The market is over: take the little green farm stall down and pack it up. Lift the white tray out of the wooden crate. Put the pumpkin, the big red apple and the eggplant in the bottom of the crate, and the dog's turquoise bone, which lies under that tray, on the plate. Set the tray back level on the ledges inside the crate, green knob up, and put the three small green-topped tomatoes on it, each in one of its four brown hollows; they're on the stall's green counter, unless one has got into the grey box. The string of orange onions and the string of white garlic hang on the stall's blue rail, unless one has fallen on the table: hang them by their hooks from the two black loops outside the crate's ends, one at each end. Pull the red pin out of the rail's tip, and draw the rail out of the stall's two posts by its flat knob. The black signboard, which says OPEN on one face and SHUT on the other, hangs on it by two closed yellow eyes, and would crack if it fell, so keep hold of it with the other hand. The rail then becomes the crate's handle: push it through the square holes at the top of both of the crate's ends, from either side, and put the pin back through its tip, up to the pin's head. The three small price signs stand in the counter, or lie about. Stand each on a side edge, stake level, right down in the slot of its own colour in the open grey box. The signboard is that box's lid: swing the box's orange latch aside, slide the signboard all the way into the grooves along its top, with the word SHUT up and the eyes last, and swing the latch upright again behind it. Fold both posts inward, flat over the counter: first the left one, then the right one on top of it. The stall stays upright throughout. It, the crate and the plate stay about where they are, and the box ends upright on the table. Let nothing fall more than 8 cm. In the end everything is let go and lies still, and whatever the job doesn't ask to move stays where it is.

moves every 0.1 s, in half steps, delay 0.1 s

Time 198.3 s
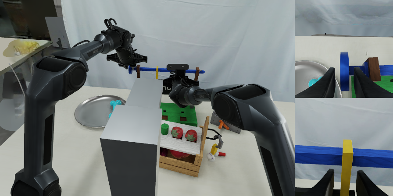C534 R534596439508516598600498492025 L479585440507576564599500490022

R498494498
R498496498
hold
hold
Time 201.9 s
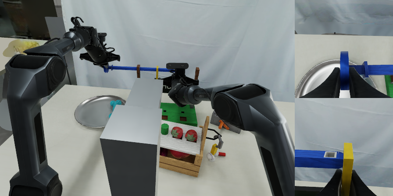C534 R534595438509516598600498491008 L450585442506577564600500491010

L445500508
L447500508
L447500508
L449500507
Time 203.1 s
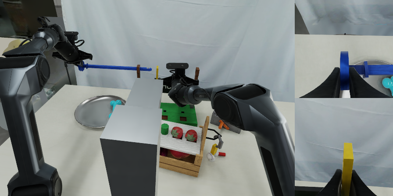C534 R534595438509516598600498491008 L421585446506576565600501490010

L454504506
L458504506
L462504505
L464504505498502500491
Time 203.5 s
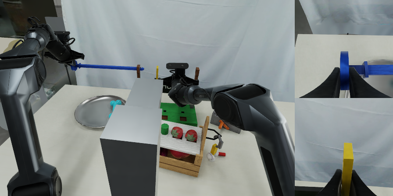C534 R534595438509516598600498491008 L411585447506576565600501490010

L464504505
L464504505
L464504505
L464504503
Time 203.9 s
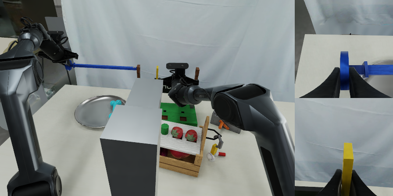C534 R534595438509516598600498491008 L405585447505576565600501491010

L470504502
L484504502
L498504500
L506504501
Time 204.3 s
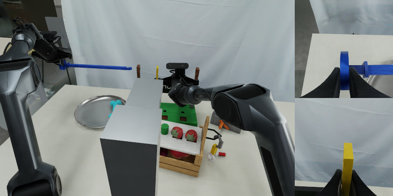C534 R534595438509516598600498491008 L399585448505576565600501492010

L510504501
L510504501
L510504501
L508504501
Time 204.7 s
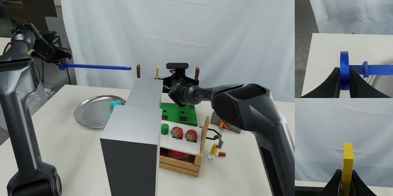C534 R534595438509516598600498491008 L399585447505576564600501491010

L506502501
L504500501
L504500501
hold
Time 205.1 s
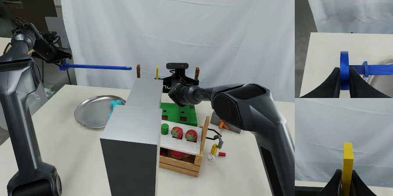C534 R534595438509516598600498491008 L399585448506577564600500491010

hold
hold
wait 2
R495500477 L492504471498510500491
R491500451 L486508441498522502491
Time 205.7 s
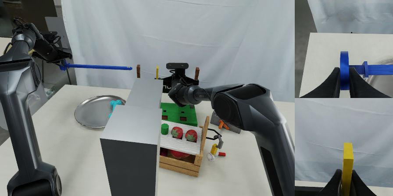C534 R534595438509516598600498491008 L400586447507577563599500489010

R487498433 L480514402498530502491
R482486430505498503493 L469514377498532502491
R478468432501490520493 L471516367500528502491
R477456437497484535493 L477518366502524502491
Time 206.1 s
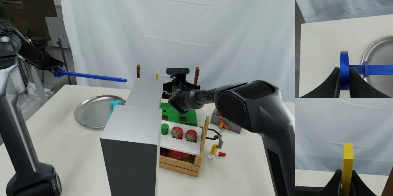C534 R533597428509518598600499491008 L397588432517578561597499474010

R470444428486474557493 L488522368502512500491
R462440416476466570493 L494522372
R460440399462464578493 L502518397500494498491
R460442385452466577493 L503514419500488500491
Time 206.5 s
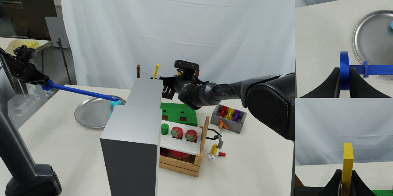C534 R527586414485528595593536504008 L395592408522577559594499467010

R467444365441474569493 L513508452500490502491
R472450360437480557493 L522506473500494502491
R485470395450490533493 L516502488
R498480385448500517493 L511502494
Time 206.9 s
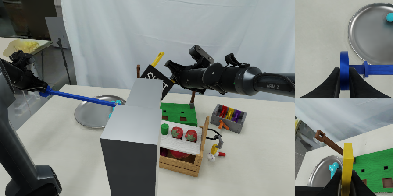C534 R522576393460545580574568498008 L398592402519577560595500470010

R508476368444504506493 L503502495
R517470348443508496493 L501504496
R522470343446510489493 L499504496
R527480363456512486493 L499504496
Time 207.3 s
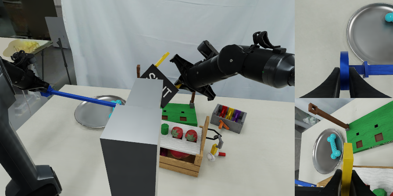C534 R523572374462564566572566478008 L399592402519577560595500470010

R530488383462512487493 L499502496
R525492416473510492493
R518494439481508493493
R509496464491504495493
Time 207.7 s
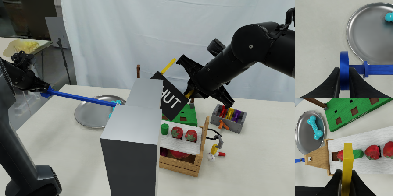C534 R528569355470579553574555461008 L399592402519577560596500470010

R504498483
R501498494
hold
hold
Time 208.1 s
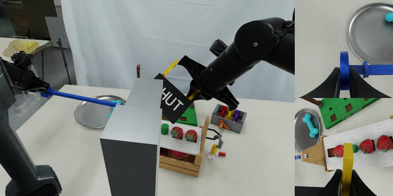C534 R528569353471580552574553459008 L399592402519577560596500471010

hold
hold
hold
hold
hold
